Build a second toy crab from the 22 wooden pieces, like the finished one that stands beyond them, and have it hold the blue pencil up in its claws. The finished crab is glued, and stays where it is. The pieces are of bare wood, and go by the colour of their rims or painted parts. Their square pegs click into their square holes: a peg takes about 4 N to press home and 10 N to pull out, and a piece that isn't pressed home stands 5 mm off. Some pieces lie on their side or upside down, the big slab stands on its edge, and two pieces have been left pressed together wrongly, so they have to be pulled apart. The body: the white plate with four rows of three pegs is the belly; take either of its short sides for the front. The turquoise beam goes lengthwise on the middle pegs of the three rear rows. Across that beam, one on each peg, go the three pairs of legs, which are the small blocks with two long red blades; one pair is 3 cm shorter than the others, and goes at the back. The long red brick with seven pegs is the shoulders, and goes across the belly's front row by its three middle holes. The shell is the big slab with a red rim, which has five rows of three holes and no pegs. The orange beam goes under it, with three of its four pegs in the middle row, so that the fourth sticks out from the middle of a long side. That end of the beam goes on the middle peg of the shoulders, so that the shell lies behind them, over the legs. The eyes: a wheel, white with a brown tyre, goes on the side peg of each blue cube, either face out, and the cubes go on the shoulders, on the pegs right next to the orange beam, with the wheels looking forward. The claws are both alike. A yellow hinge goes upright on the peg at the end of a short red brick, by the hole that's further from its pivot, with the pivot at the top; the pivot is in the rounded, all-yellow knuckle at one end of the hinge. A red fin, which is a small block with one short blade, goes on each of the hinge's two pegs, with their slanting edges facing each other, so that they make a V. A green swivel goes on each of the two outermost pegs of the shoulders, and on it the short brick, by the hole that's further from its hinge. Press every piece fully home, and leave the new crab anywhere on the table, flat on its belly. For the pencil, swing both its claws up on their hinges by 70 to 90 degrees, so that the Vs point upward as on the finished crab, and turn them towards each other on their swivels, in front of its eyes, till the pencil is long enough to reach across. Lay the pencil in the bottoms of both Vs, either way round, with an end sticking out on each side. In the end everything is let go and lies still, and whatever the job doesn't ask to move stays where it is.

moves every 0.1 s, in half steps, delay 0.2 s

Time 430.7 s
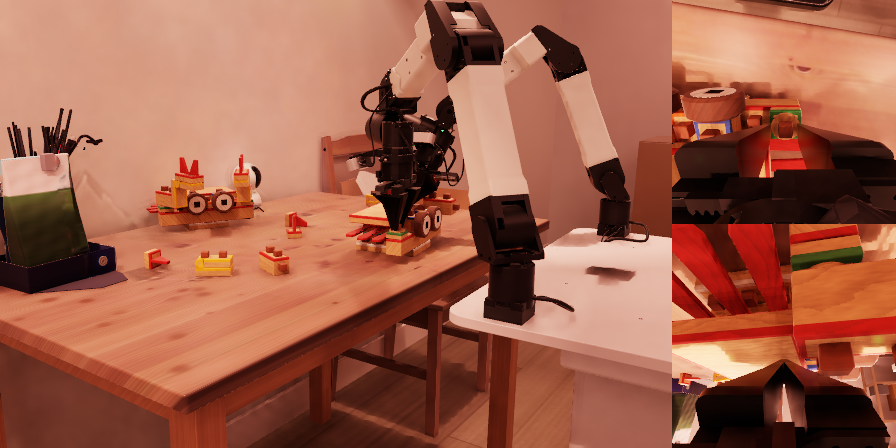C513 R539571583458573445580500439000 L532574550498600499455499411026

R513528508507502490500 L463444493500508500500
R513528508507504490500 L438466483498518501500
R513528508509502491500 L429482480498522501500
R513528508509502491500 L430490482498524501528
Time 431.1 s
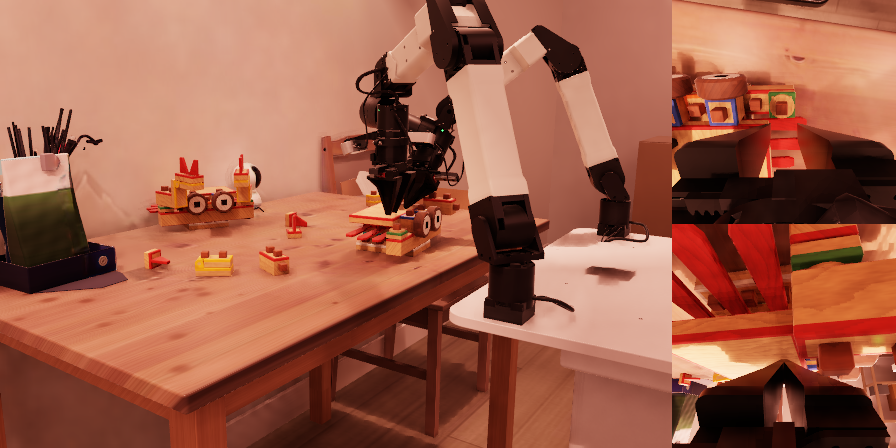C513 R539571583459573445580500439000 L525566549498600500452499412026

R513528508509502491500 L428496486500524500528
R513528508507502490500 L427500484500524500515
R513528508507502490500 L456500490500516500500
R513528508507502490500 L457500492500518500500
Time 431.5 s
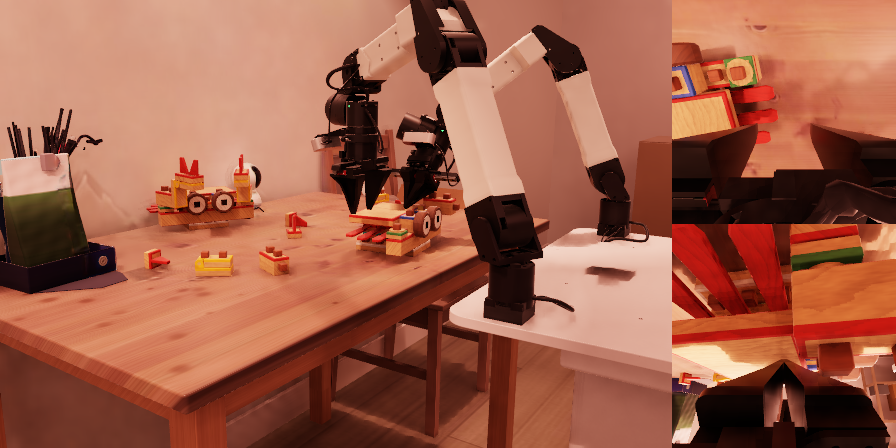C513 R539571583458573445580500439000 L510565545497600499441498419053

R513528508507502490500 L445504493502520499500
R513528508507502490500 L426506487502522499500
R513528508509502491500 L454504491502516499500
R513528508509504491500 L460506492502516499500
